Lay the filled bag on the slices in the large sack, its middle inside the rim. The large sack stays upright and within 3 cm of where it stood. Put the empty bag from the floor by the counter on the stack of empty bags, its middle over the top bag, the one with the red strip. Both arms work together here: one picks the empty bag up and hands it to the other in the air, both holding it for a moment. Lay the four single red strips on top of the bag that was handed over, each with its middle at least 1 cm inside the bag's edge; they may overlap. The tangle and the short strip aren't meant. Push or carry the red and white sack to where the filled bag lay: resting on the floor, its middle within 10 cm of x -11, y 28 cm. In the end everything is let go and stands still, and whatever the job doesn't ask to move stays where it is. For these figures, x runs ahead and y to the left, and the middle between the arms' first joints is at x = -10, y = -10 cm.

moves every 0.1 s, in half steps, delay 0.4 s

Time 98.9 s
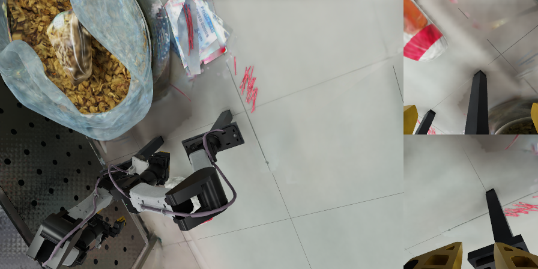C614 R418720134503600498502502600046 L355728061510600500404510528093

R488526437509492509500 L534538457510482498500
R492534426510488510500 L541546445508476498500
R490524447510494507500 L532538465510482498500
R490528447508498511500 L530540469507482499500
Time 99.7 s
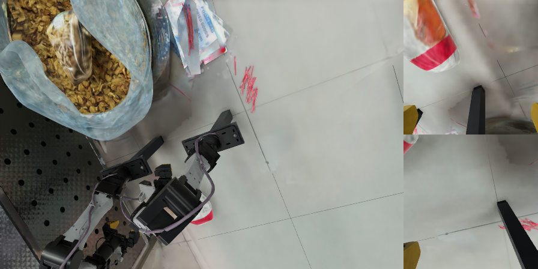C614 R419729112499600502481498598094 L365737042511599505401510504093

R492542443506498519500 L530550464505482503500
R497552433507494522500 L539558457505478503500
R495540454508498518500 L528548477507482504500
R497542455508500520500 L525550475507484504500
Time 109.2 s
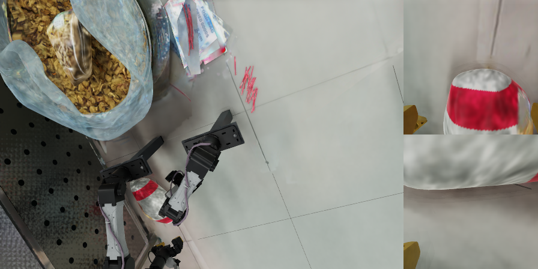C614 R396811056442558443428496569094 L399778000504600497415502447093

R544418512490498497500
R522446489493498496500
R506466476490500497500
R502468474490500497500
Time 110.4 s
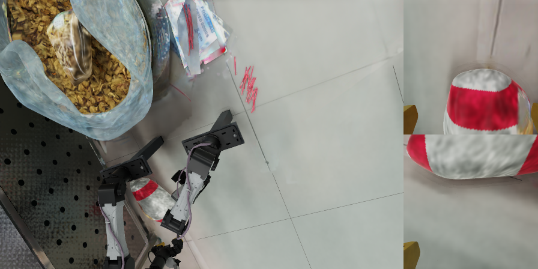C614 R407797063444557440426499568094 L399778000504600497415502447093

hold
hold
hold
hold
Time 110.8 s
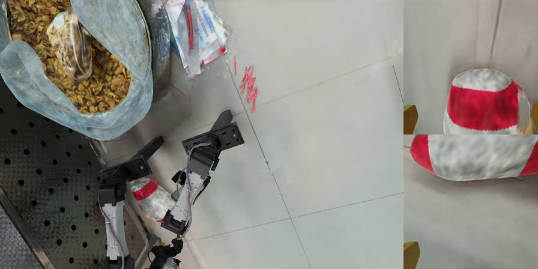C614 R407797063445557440426500568094 L399778000504600497415502447093

L488528501502506501500
L475556500504510502500
L467578503505514503500
L461606509509518505500
L452622518512522504500
L452620518511522506500
L457614518509518505500
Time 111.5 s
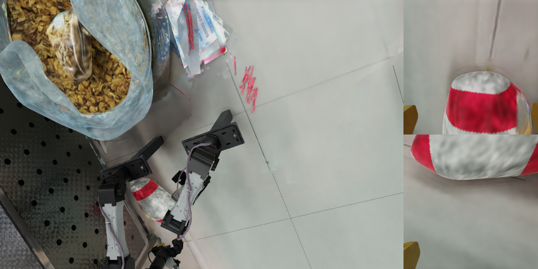C614 R407797063445558439426500567094 L399780000505600494415501448093

L461610513507516504500
L468610517507514504500
L473612522509512505500
L477612526509508505500
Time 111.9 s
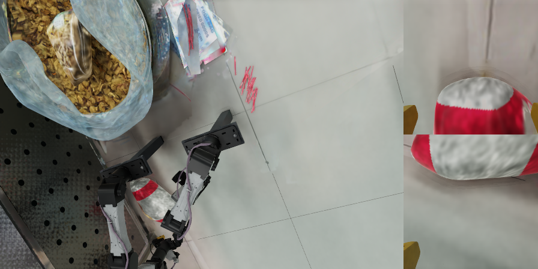C614 R407797063445558439426500567094 L394794000503600498411502455093

L480612530509508505500
L472586548517506507500
L464560567526506511500
L458538575526506514500
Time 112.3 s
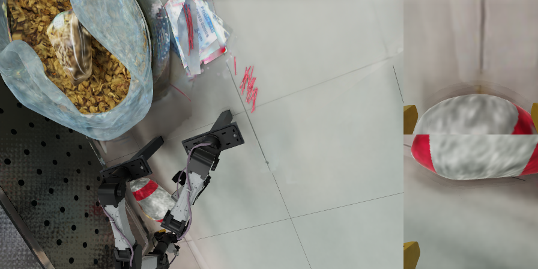C614 R407797063445558439426500567094 L392807000503600498410501457093

L456532570524506515500
L448532590530506516500
L440532608536506517500
L433532625543508521500
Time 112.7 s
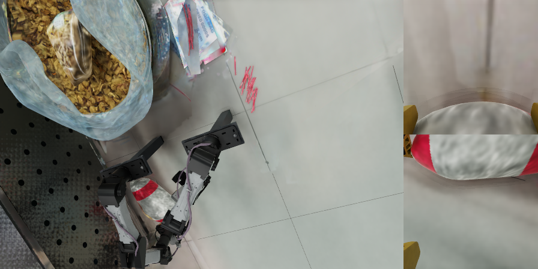C614 R407797063445558439426500567094 L390814000500600505409502458093

L427536638547510523500
L432538623541510522500
L428540631542510523500
L431540624540510523500
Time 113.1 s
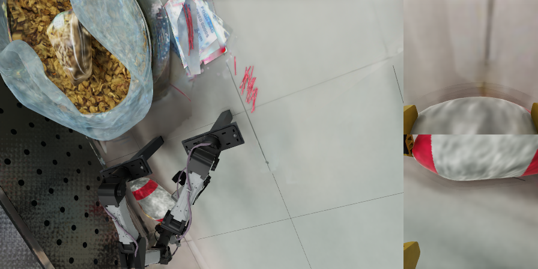C614 R407797063445558439426500567094 L389813002498600510410502456094

L423542640546508524500
L429542630541508524500
L433542621538508522500
L428542631540506523500
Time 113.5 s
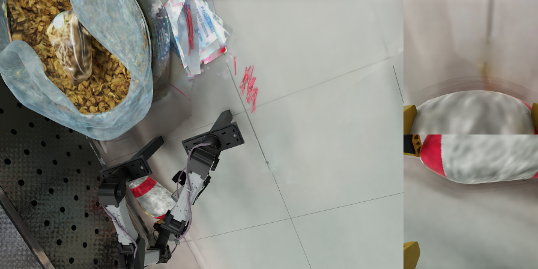C614 R407797063445558439426500567094 L387812007495599516410503457094

L429542630538506522500
L430542626536506522500
L426542635540506523500
L430542631539506521500
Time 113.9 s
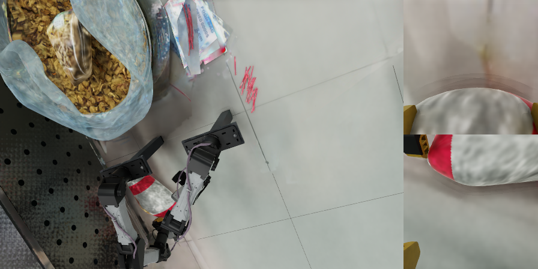C614 R407797063445558439426500567094 L385812010494598519410503457094

L432542627539506521500
L435542622536506522500
L426542639539504521500
L426542639539504521500
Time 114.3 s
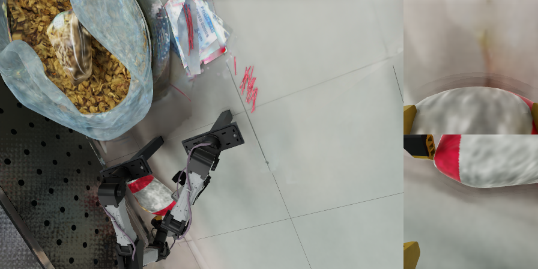C614 R407797063445558439426500567094 L383812013492597522410503457094

L428542636541504522500
L435542626538504522500
L440540622536502522500
L428540643541502522500
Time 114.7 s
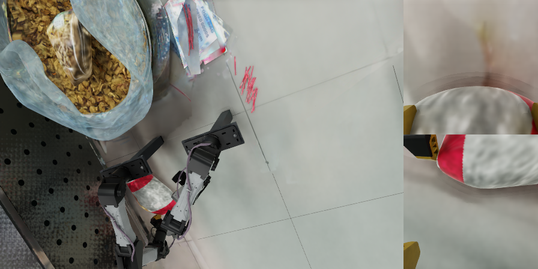C614 R407797063445558439426500567094 L382812014492597523409503458094

L428540643541502522500
L430540640541502522500
L436540629539502521500
L438540625536502522500
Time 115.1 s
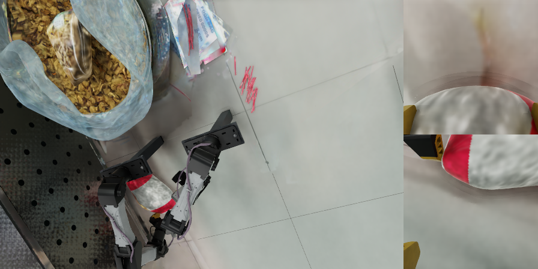C614 R407797063445558439426500567094 L381812015492597523409503458094

L438540625536502522500
L438540625537502520500
L439540624537502520500
L439540624537502520500
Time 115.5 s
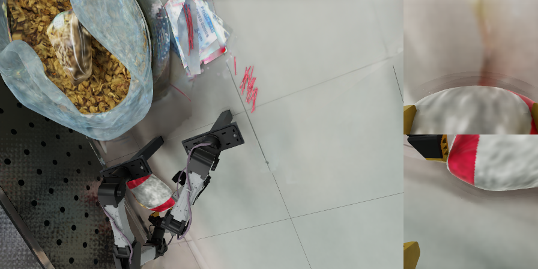C614 R407797063445558439426500567094 L380812017491596525409503458094

L439540624537502520500
L439540624537502520500
L439540624537502520500
L439540624537502520500
L439540624537502520500
L500500500500500500500
hold
L496502512
L495504513
L495504513
L488508527509502505500
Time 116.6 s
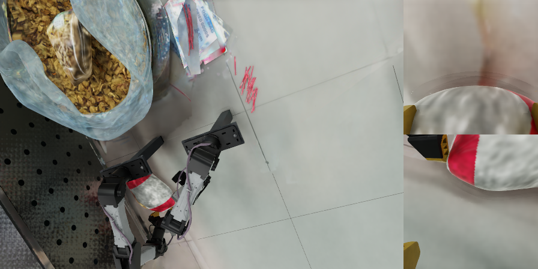C614 R407797063445558439426500567094 L380812017491597524409503458094

L480512542514502508500
L475514555519502510500
L470518568525504513500
L464520580528504515500
L457528593531504519500
L452530603533506520500
L445532616534504521500
L439534626534504521500
L434534637534504521500
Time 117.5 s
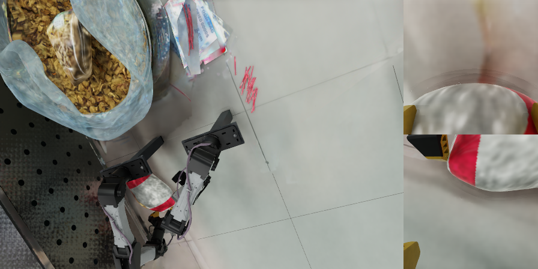C614 R407797063445558439426500567094 L380811018491596526409503458094

L435534635537504520500
L437534632537504520500
L439536624537504520500
L431536638539502521500
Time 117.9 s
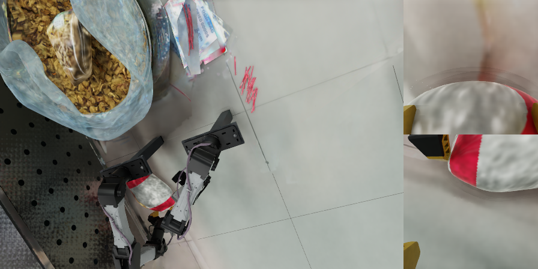C614 R407797063445558439426500567094 L379811019490596526409502458094

L433536634537502520500
L434536632537502520500
L436538629537502520500
L438538625537502520500
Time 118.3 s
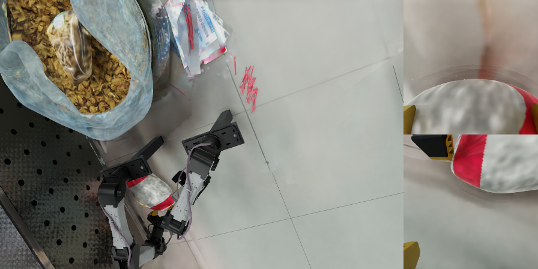C614 R407797063445558439426500567094 L379811020490596526409502459094

L439538626537502520500
L438538625537502520500
L438538625537502520500
L438538625537502520500
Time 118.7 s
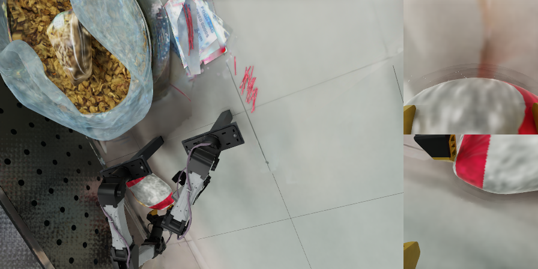C614 R407797063445558439426500567094 L378810021491596526409502459094

L438538625537502520500
L439538624537502520500
L438538625537502520500
L439538624537502520500
L439538626537502520500
L500500500500500500500
hold
L495502509
L496504512
L495504513
L498514504504498505500
L502524496505496507500
L499548497509496509500
L497578505509498509500
L496576525511498508500
L493558535512500507500
L481536553517500511500
L467530580524500515500
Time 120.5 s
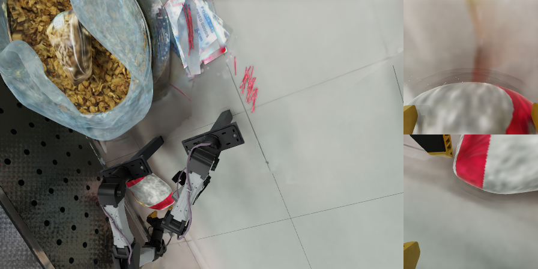C614 R407797063445558439426500567094 L378813018488595529409501458094

L460530596529500518500
L450530623534498518500
L437528643537496520500
L438528637538494518500
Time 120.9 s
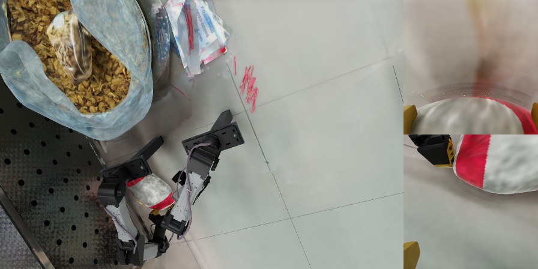C614 R407797063445558439426500567094 L378816019486594532409501458094

L438528625537494520500
L429524630533496520500
L421520644533496520500
L423520640535496519500
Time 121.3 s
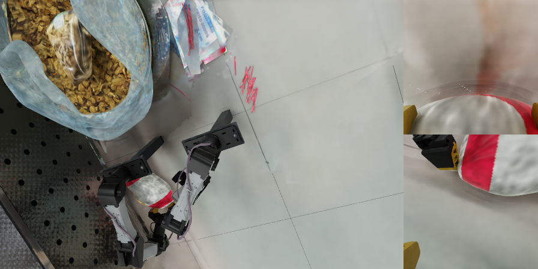C614 R407797063445558439426500567094 L377816025485592536409501459094

L429520632537496520500
L444520604529496518500
L444516609524496515500
L434514628522496514500
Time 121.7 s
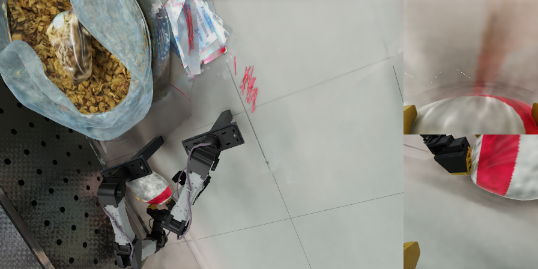C614 R407797063445558439426500567094 L373816031484591539409501459094

L435514626526496514500
L422512651532494517500
L431512638532494517500
L431504642530492516500
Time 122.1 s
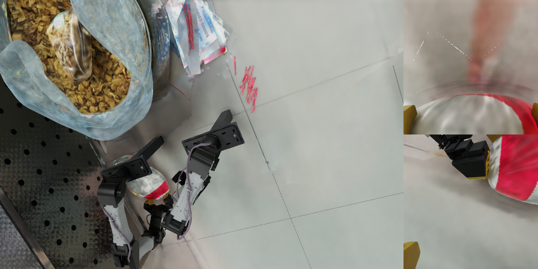C614 R407797063445558439426500567094 L370816035483591537409500459094

L500500500500500500500
L500500500
L499504502
L495512504
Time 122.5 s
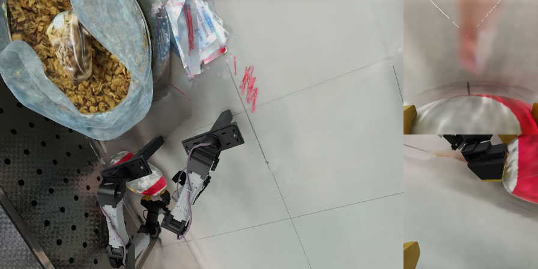C614 R407797063445558439426500567094 L367817040484591537409500459094

L498512504
L486516531507498508500
L473520558516496513500
L472520562518496514500
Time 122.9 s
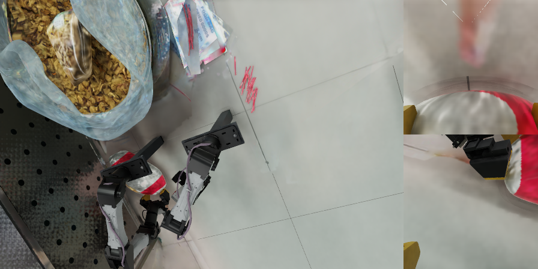C614 R407797063445558439426500567094 L366815041484591539409502459094

L461520581521496516500
L451522605525496518500
L442522617523496517500
L433522634523496517500
L436520633527496517500
L436520633533494520500
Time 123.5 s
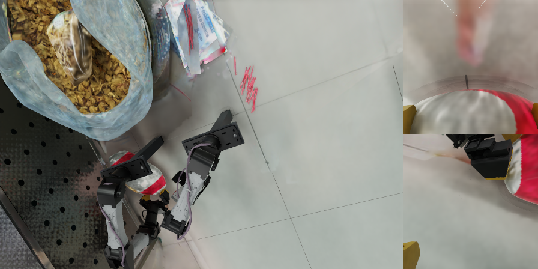C614 R407797063445558439426500567094 L366815041483591539409501459094

L437520632536494522500
L437520632537492524500
L437520632537492524500
L438520630537492524500
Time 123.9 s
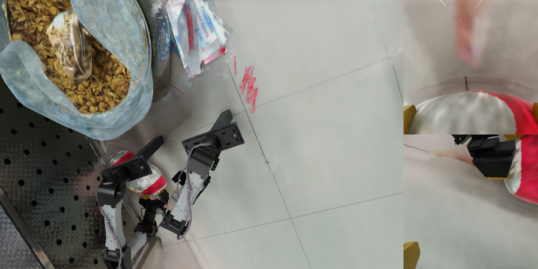C614 R407797063445558439426500567094 L366815041487593534408501460094

L438520630537492524500
L440520629537492524500
L440520629537492524500
L431518647537492524500
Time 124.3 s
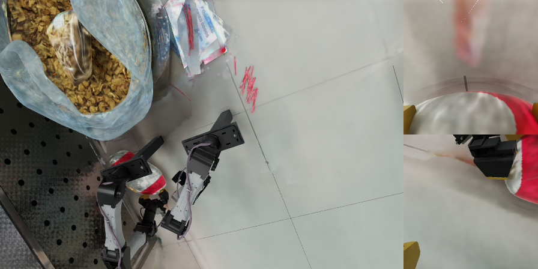C614 R407797063445558439426500567094 L365815042487593534408502461095

L432518645537492524500
L432518645537492524500
L434518644539490525500
L438516642539490525500
L440516638539490525500
L440516638539490525500
L440516638539490525500
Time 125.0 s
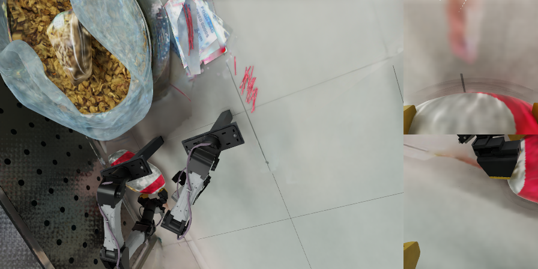C614 R407797063445558439426500567094 L364816042488594533408502462095

L440516638539490525500
L442516639539490525500
L442516639539490525500
L440516638539490525500
L440516638539490525500
L440516638539490525500
L500500500500500500500
hold
L497502505
L495502509
L495502509
L495506509515496510500
L495510509529494518500
L487518520537494524500
L483530532538496527500
L471524559534498525500
L458518587532498524500
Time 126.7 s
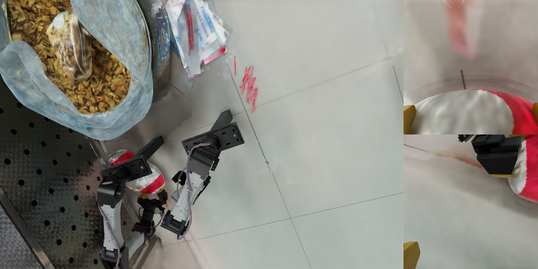C614 R407797063445558439426500567094 L364813042486590541408503461095

L458518591527496521500
L450514611528496520500
L439510631527494517500
L432508649528492515500
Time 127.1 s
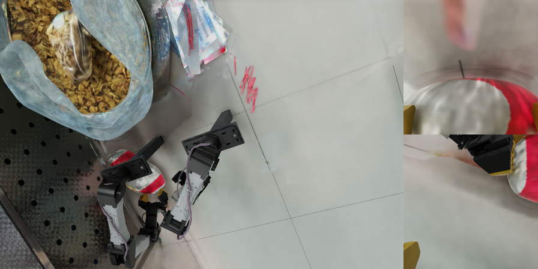C614 R407797063445558439426500567094 L364813043479582553408502461095

L434508646534490516500
L439510640538488518500
L438508646538488518500
L438508646533488515500
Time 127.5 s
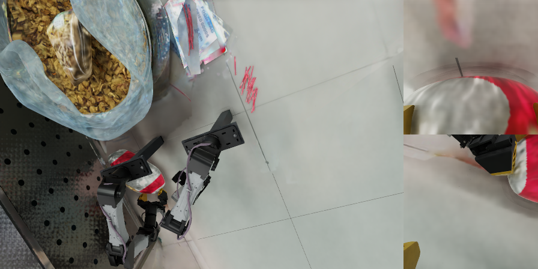C614 R407797063445558439426500567094 L362813044480585549407500463095

L442508639533490515500
L445508636537490515500
L439506649539490516500
L446506639536490517500
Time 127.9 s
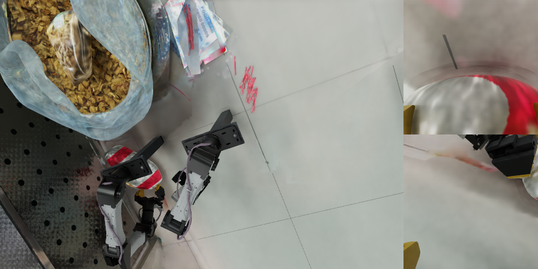C614 R407797063445558439426500567094 L359813049479584550407499463095

L454506629533490515500
L456506624531490514500
L471504593526490511500
L481502565522490510500
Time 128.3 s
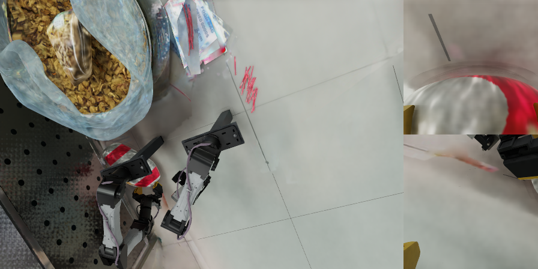C614 R407797063445558439426500567094 L356813053480584550407500463095

L491502538517490507500
L501490514509490505500
L510480490502490501500
L517472468496492498500
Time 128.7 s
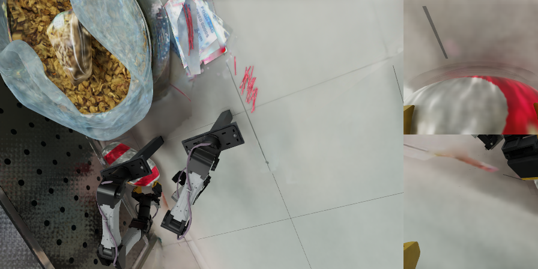C614 R407797063445558439426500567094 L356813053480585549407499463095

L524444442487494495500
L533424418475498491500
L537400409471500487500
L539392414471500487500
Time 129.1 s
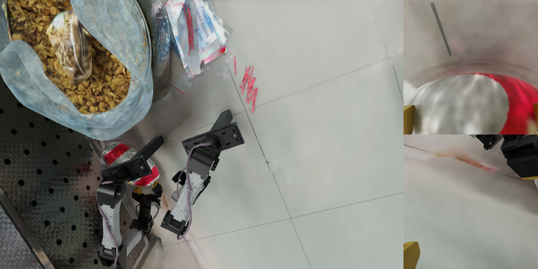C614 R407797063445558439426500567094 L357810054479583551408501461095

L530432448482500488500
L521472477491500491500
L516502500499502493500
L513508505501502494500
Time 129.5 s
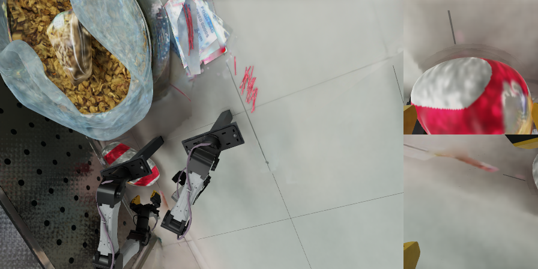C614 R407797063445558439426500567094 L360794042480589540409498459095

L512508499
L512508499
L510506498
L507506499
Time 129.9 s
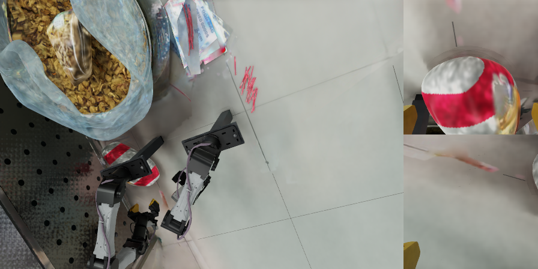C614 R407797063445558439426500567094 L362790039481591537409498459095

L504506497
L501506498
L499506497
L499504497
